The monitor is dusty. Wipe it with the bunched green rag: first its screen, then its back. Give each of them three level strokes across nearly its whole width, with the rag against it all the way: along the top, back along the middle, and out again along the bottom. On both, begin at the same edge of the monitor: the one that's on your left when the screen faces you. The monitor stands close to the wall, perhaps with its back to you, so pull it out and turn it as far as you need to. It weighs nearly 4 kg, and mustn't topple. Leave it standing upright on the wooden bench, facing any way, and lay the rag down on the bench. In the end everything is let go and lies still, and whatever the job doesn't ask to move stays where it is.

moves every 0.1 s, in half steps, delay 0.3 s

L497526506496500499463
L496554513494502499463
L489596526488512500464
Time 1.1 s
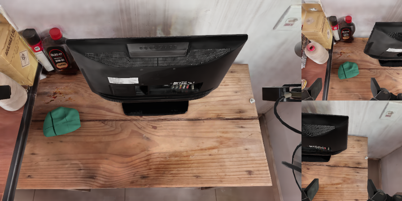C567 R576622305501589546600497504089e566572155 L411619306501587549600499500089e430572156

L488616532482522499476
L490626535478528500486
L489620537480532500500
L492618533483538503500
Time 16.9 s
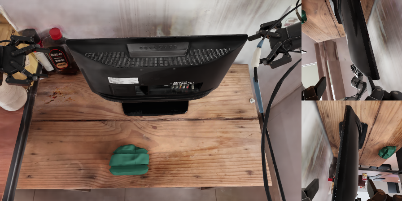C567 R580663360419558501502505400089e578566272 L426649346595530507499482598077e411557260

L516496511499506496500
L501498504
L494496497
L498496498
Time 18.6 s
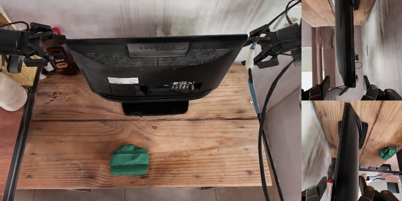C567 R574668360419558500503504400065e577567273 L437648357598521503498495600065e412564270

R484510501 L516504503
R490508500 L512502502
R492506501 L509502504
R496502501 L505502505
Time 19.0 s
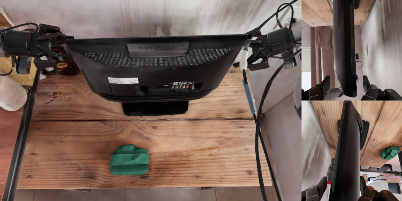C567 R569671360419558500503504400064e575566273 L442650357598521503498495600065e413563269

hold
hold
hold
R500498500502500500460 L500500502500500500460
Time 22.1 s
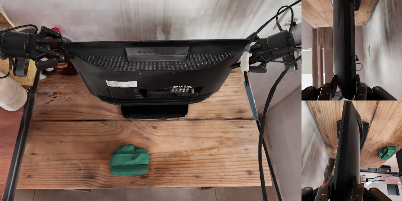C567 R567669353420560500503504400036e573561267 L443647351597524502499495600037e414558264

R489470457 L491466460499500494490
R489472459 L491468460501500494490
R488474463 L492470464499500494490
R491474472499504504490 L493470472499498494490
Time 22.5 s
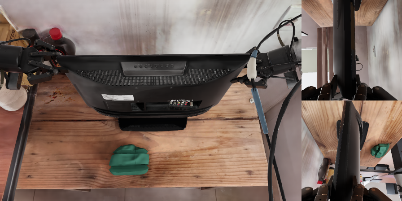C567 R565668340420560500502503400036e573554257 L440647340597524501500497600037e413555258

R493474482 L495470481501498494490
R494474487 L497470485501498494490
R493478493 L497474491499498494490
R496482501 L498478500499498494490
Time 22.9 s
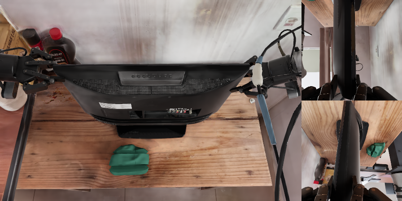C567 R563668332420560500502503400036e573551251 L439647333597524500501497600037e413553254

R497488506 L500486502499498494490
R497492508 L499488504501498494490
R498486512 L501480506501498494490
R498484512 L501478508501498494490
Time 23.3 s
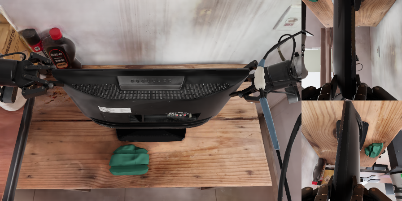C567 R563669329420560500501502400036e573550249 L438649330597524500501498600037e413552253

R496488511 L499484506501498494490
R496488511 L499484506501498494490
R496490511 L499488506
R494494509 L497494506
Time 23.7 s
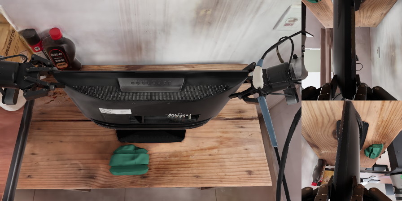C567 R563671328420560500501502400036e573551251 L438650330597523500501497600037e412553254

R494496509 L497496504
R494500509 L497500504
R494500509 L497500504
R494500509 L497500504
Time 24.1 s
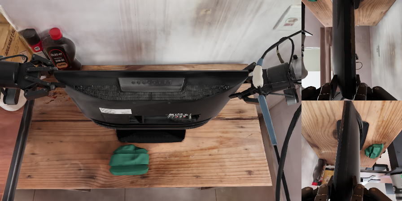C567 R563672329420559501501503400036e573551251 L439650330598522500500497600037e412553255

R494500509 L497500504
R494500509 L497500504
R494500509 L497500504
R494500509 L497500504
R494500509 L497500504
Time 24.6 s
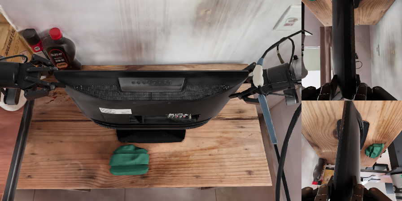C567 R563672329419559501501503400036e573551251 L439650330598521500500497600037e412553255

R494500509 L497500504
R494500509 L497500504
R494500509 L495500503
R494500509 L495500503
R494500509 L495500503
R494500509 L495500503
R494498509500502500516 L498500502
R494496509500502500516
R494498509500502500516
R499500506500502500509 L498500500
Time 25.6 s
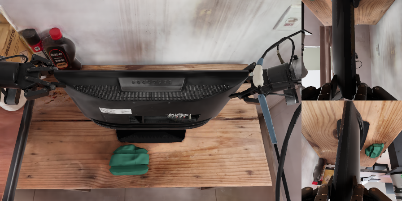C567 R563672329419559501501503400036e573551252 L439650330598521501500497600037e412554255

R522484500503500496500
R542466493507498493500
R551436463510496488500 L498500498
R551420434511494486500
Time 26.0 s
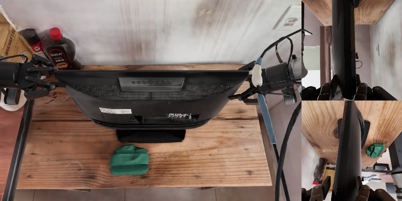C567 R563672329419559501501503400052e573551250 L439650330598521501500497600037e412554255

R529424410515484482500
R500500500500500500500 L500500500
R500500500500500500500 L500500500
R500516520
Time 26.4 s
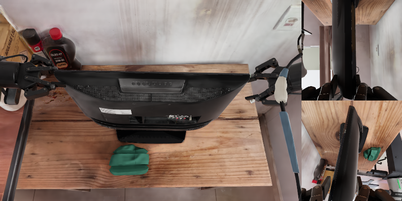C567 R571661324424565504504511401052e574546238 L439650330598521501500497600038e412554255

R499502504 L499498494
R502488500 L501498496
R502496498 L501498496
L501498496
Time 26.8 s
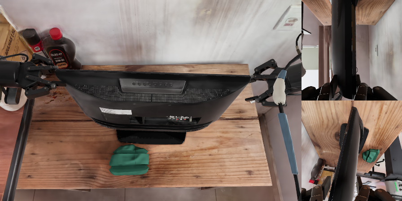C567 R571662324424565504506513401052e574546238 L439650331598521502499498600038e412554256

L501498496
L501498496
L501498496
L501498496
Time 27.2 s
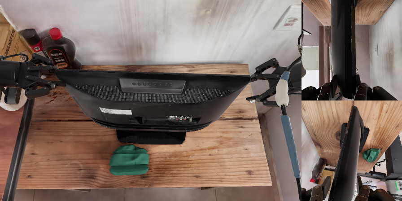C567 R571661324424565504506513401052e574546236 L439650331598521501499497600038e412554256

hold
hold
hold
R523486498
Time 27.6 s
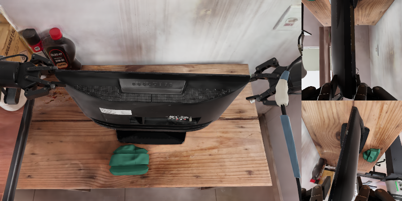C567 R571661324424565504505513401052e574546236 L439650331598521501500497600037e412553255

R545472496
R571436488508500501500
R577414481514500501500
R524410460533480496500
R466422441550460491500
R415458440554450483500
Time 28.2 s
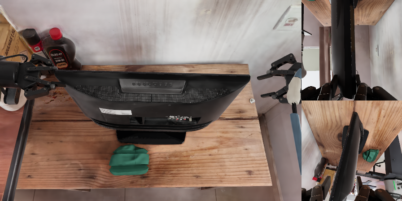C567 R582652323425565507505516402052e575546232 L439650331598521501500497600037e412553255

R408480445555446479500
R401500450551442475500
R403508454549442474500
R404518456548444472500
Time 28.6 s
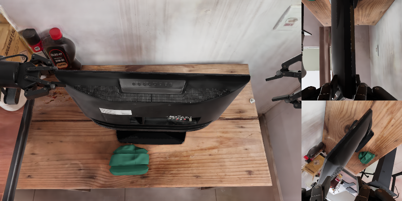C567 R575638312428569508537548420052e574545209 L439650331598521501500497600037e412553255

R406524461544444469500
R405532465541444467500
R404534466539444466500
R406542469535444466500
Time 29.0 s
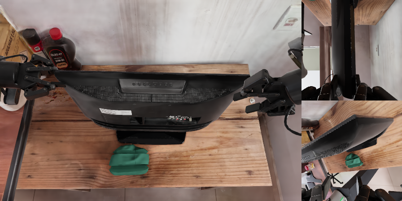C567 R554639303440580505575558467052e572550187 L439650330598521501500497600037e412553255

R406546469533444465500
R405554473529442465500
R407558475527440464500
R409568477523438465500
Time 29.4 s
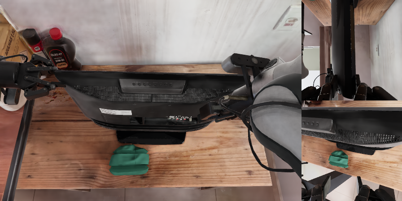C567 R534647295460592506591538518052e574555176 L439650330598521501500497600037e412553255

R408574481521438465500
R415586487516436468500
R419590489514436470500
R427598497509438475500
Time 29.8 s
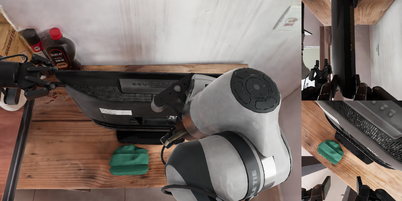C567 R514659289482598511576507564052e575552183 L439650330598521501500497600037e412553255

R431602500506440479500
R441600501501446484500
R448594505498450487500
R453590504493466493500
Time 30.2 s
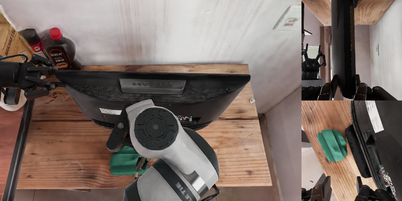C567 R497679286497599514536488593052e562545206 L439650330598521501500497600037e412553255

R453594502490480498500
R459590503488490500500
R467584502487498502500
R479562502490500500500
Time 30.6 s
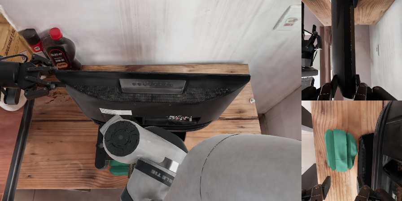C567 R486700285501599510504490599052e547547234 L439650330598521501500497600037e412553255

R486546499492500501500
R497520504
R500504502
hold
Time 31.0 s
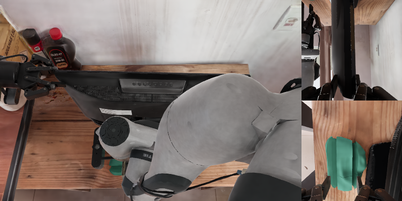C567 R480716285500600501501499600052e540556255 L439650330598521501500497600037e412553255

hold
hold
hold
hold
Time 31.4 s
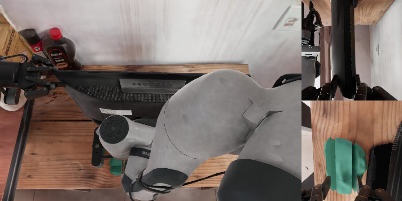C567 R479718285500600500501500600052e539558257 L439650330598521501500497600037e412553255

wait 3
R498516500
R496530497
R491548496
R490554500
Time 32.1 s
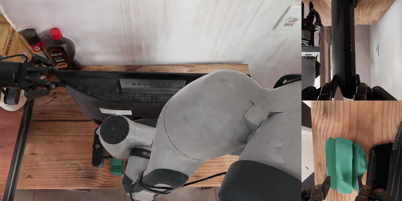C567 R480718285500600500501500600052e539558257 L439650330598521501500497600037e412553255

R491550503
R496542501500498500500
R498530502
R497524504
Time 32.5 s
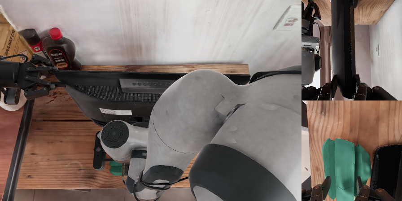C567 R479727284500600500501500600052e533563262 L439650330598521501500497600037e412553255

R497518504
R498516502
R498512502
R498510500
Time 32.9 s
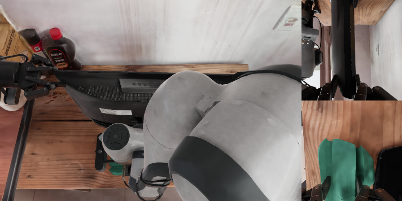C567 R478733284500600500501500600052e529568265 L439650330598521501500497600037e412553255

R498506502
hold
hold
hold
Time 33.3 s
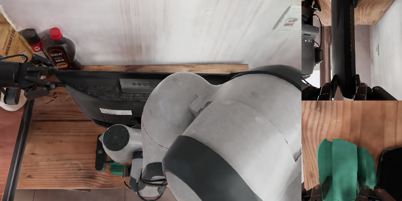C567 R478734284500600500501500600052e528569265 L439650330598521501500497600037e412553255

hold
hold
hold
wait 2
R500500500500500500460
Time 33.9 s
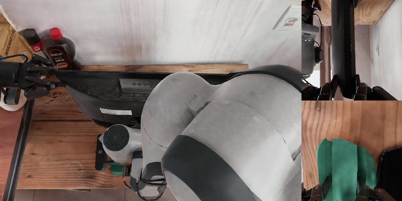C567 R478735284500600500501500600052e528570266 L439650330598521501500497600037e412553255

R500498500500500500460
R500500500500500500460
R500500500500500500462
R500500500500500500467
R502498500500500500467
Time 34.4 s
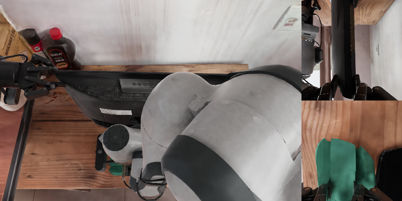C567 R478735284500600500501500600036e528570266 L439650330598521501500497600037e412553255

R504472499502500500467
R506446499506502501490
R519402495512508500490
R528380489516512499490
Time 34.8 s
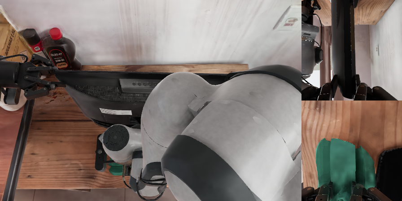C567 R478734285500600500501500600033e529568264 L439650330598521501500497600037e412553255

R539372485518520499490
R543378485516526499490
R547388486514526501490
R545390486514526502490
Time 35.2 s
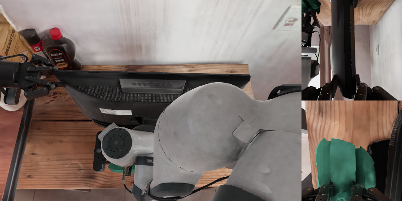C567 R482714284500599510508490599033e538555249 L439650330598521501500497600037e412553255

R550392483511526504490
R550394481509526504490
R552394483507526505490
R553392487507528505490
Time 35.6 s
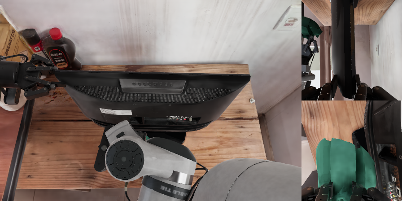C567 R491690282501598522528479594033e555545219 L439650330598521501500497600037e412553255

R560392493505528507490
R564392497505528507490
R568398508501528508490
R570402517500530510490
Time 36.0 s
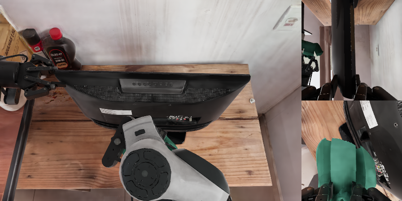C567 R502667280503596528548474584033e577549191 L439650330598521501500497600037e412553255

R573406534498528510490
R574410540496526509490
R576420550494526509490
R577424559492526509490
